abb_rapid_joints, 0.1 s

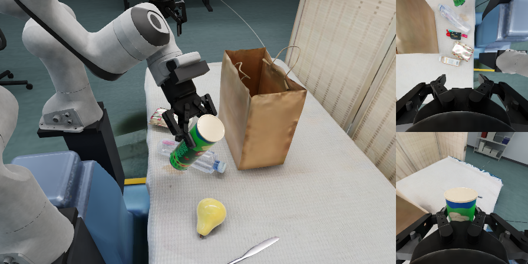R joints 3 -10 32 -150 -51 124 78, 403 -137 210, 36 -62 -70, -81 -58 9, 63. L joints 1 -40 0 -153 0 113 45, 332 255 315, 0 -1 -100, -100 -3 0, 85. Camera 330 -603 636, 10 75 -65, 99 -13 0
T_ROB_R: MoveAbsJ [3.4,-10.5,32.0,-149.8,-50.8,123.9,78.5], vmax, fine, tool0;
T_ROB_R: g_MoveTo 63.3;
T_ROB_L: MoveAbsJ [1.0,-39.9,0.4,-153.3,-0.3,113.2,44.9], vmax, fine, tool0;
T_ROB_L: g_MoveTo 84.9;

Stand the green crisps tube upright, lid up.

T_ROB_R: MoveAbsJ [5.1,-3.0,39.5,-147.8,-59.3,107.7,96.3], vmax, fine, tool0;
T_ROB_R: g_MoveTo 23.3;
